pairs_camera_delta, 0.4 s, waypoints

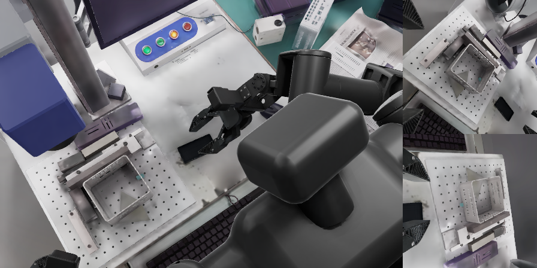R -10 12 1039, -64 52 57, -37 -86 36, 59. L -247 263 841, 2 -26 97, 96 27 5, 108. Camera 1117, 0 -38 -93

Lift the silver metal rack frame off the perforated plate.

R: position x=-112 y=+121 z=-19 rotation rx=+0.3 ry=-3.9 rz=-14.3 grip=-16 | L: position x=-36 y=-9 z=+37 rotation rx=-23.9 ry=+7.2 rz=+15.1
